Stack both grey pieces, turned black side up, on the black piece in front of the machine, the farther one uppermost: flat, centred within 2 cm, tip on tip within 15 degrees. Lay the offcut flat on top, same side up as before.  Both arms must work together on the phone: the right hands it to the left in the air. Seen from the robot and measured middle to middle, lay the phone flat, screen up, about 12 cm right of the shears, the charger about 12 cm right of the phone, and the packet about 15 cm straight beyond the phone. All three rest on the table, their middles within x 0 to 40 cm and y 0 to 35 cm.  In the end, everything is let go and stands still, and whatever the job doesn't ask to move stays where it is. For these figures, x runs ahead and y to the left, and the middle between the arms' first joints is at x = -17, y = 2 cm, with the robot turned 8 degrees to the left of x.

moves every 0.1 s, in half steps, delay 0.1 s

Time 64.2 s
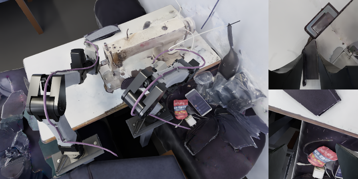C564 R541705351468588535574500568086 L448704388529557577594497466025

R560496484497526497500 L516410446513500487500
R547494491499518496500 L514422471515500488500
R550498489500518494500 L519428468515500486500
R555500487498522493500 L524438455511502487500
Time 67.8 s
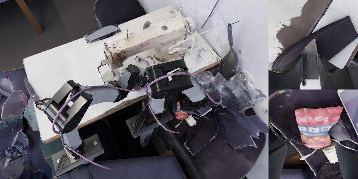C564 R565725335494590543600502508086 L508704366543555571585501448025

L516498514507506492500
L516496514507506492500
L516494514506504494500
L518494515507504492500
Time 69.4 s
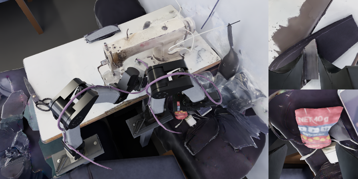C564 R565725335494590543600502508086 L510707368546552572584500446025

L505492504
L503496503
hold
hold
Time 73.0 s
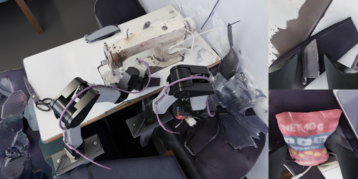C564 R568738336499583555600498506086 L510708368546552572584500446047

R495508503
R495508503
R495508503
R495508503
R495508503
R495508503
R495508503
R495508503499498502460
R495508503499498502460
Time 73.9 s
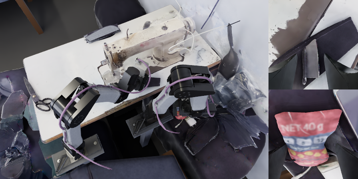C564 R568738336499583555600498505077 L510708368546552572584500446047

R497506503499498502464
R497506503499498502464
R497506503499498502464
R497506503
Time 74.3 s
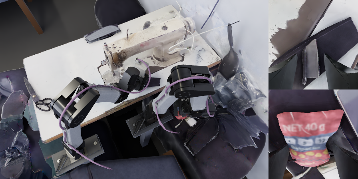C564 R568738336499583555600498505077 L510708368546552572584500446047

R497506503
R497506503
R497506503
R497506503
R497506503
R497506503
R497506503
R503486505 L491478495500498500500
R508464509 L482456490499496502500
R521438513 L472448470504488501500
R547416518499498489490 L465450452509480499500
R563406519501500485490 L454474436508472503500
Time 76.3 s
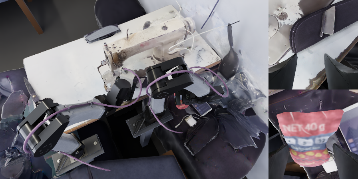C564 R562714345484583553598508518077 L489700351527554580594504465047

R477444524 L434486501498484493500
R471450522495500496490 L441488499496488492500
R460450525495500496490 L435494497492490491500
R447448526495498496490 L422492495493488489500
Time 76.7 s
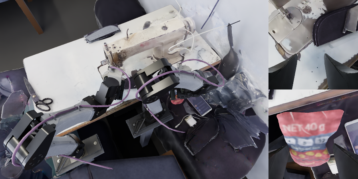C564 R554707349480584551597509524077 L475697352520555581597502475047

R460460518 L446492497495494490500
R450470511494504500490 L449492494495496490500
R437474506491502501490 L442496489492494491500
R420474507491500501490 L428492488494492492500
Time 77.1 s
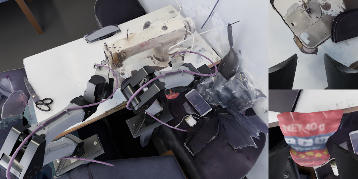C564 R545702354479584550595507529077 L463696351516557581599496483047

R441482501493504502490 L449490494496496492500
R439486494491506501490 L451490490496496494500
R429488491491504503490 L443492487494494494500
R418486492491502501490 L430486487496490492500
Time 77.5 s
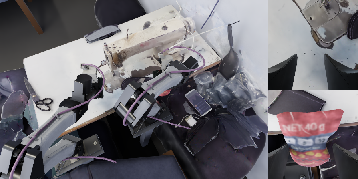C564 R533699355475584548593507535077 L452694349511559580599493492047

R441490488491506501490 L452486492500496494500
R443492483491508501490 L454486491497494495500
R436492476491506501490 L445486488495492496500
R424490474491502501490 L429476491496486499500
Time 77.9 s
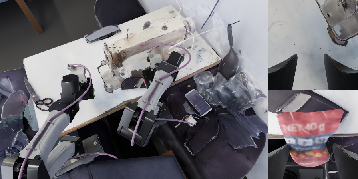C564 R520697354471585545590508542077 L440694346505563578599490501047

R448492478493508502490 L451466502503492499500
R453492471491510501490 L451456507504492499500
R446490465493508502490 L440456503503488499500
R434486463495504503490 L427454498503484499500
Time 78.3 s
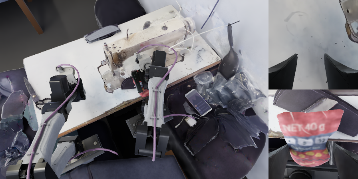C564 R508694351466585541586510550077 L429693343498567575599489512047

R458490473496510501490 L447458506506490500500
R465490471496512501490 L449458502506492500500
R462486470498510499490 L438458496504490499500
R451478464499504502490 L422456493502484501500
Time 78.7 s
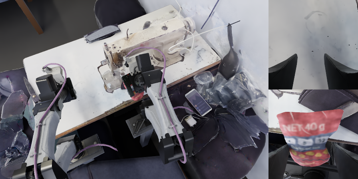C564 R498693344460584536581513558077 L418690340490568572596488524047

R471480480500512500490 L447460501504492501500
R466470489504512501490 L448466499504494501500
R452460492508506501490 L437466492503490499500
R434452490511500504490 L422462486503486499500
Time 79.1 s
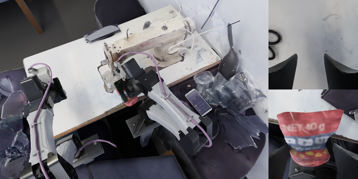C564 R490693337459587528575515564077 L408687337483569570593488534047

R450454504513510506490 L444466496504494499500
R446456518515512507490 L446468497504494499500
R434454526515510507490 L440468490503492499500
R417452527516502508490 L425464485502488501500
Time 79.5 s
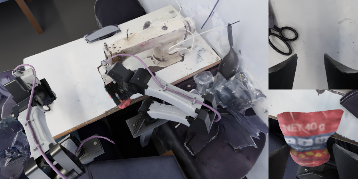C564 R480690335457586527571513569077 L397684333478571567589486543047

R437458525515504507490 L441466493504492501500
R439462532515504507490 L467474504
R429460542516504510490 L488480511504504501500
R414460547516500510490 L494482513504506501500
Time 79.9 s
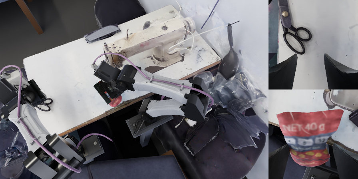C564 R469689338457586528569512571077 L391682331475571566587486548047

R436464540515500507490 L492482512504504501500
R437468544515498505490 L492482510504504501500
R430468552515498505490 L492484510
R418470561517496506490 L495488509
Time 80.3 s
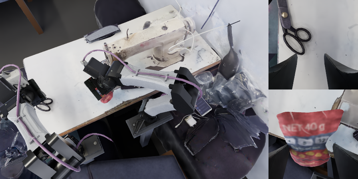C564 R458689342456585528567511573077 L390681332476571566587486547047

R439470549515498505490 L496492505
R442472554513498504490 L497496503
R435470562513498504490
R423472571515498507490
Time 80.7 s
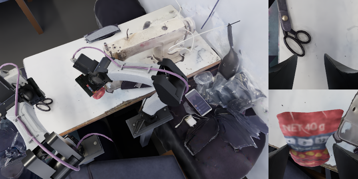C564 R448690349456585529565508576077 L390680333476570567588486546047

R441474556513498506490
R441474556511496506490
R433472562511496506490
R419474570513496506490
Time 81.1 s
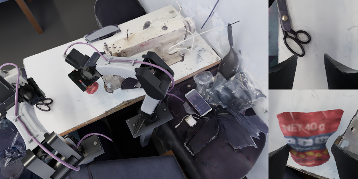C564 R439691356456585529563506578077 L390680333476570567588486546047

R438474557511498506490
R438474557511498506490
R430472563511496506490
R420476568511496506490
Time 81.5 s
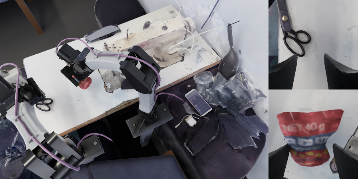C564 R429692363455585529560504580077 L390680333476570567588486546047

R439478555509498505490
R441478556509496505490
R433476562509496505490
R426480568509496505490
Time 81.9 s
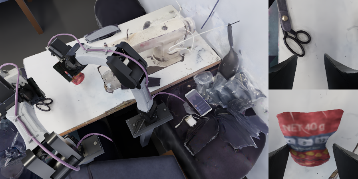C564 R418692370454584529557504582077 L390680333476570567588486546047

R446484554508498503490
R448484554508496503490
R441482562507496504490
R429484573508494507490
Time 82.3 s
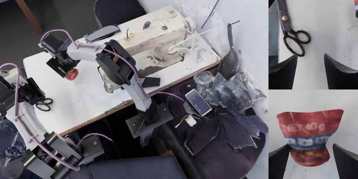C564 R408694377453584528554503584077 L390680333476570567588486546047

R449486559506496506490
R451488557506494506490
R445488562506494508490
R435490573507492511490
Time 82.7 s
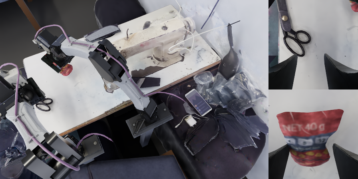C564 R399696385450582526551504586077 L390680333476570567588486546047

R455492559506494506490
R454500550506492508490
R450498542507492511490
R447500539506492513490
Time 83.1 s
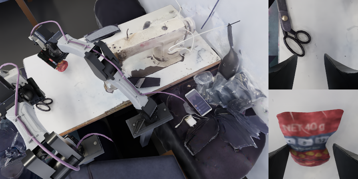C564 R390699392446580524546505589077 L390680333476570567588486546047

R458502537505492510490
R473496531504496506490
R485496525504498506490
R492496518504500506490
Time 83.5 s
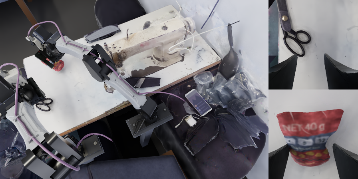C564 R385703394443579521542506591077 L390680333476570567588486546047

R494498517504502506490
R502508513
R504514512
R504514512
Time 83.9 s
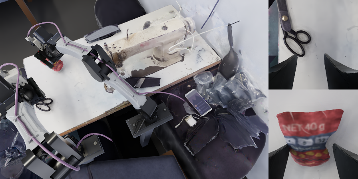C564 R384704394441578521541507591077 L390680333476570567588486546047

R502512511
R505512510
R505504510
R504498512
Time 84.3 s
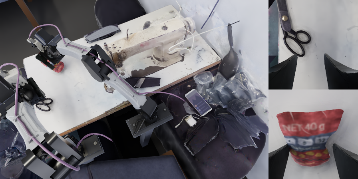C564 R384707394441578521541507591077 L390680333476570567588486546047

R504496512
R502494511
R502492511
R502494511
R502494511
R503494509
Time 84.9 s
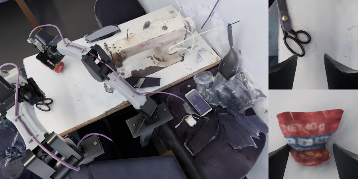C564 R384707395441578521541507591077 L390680333476570567588486546047

R502494507
R501494504
R501494504
R499494502
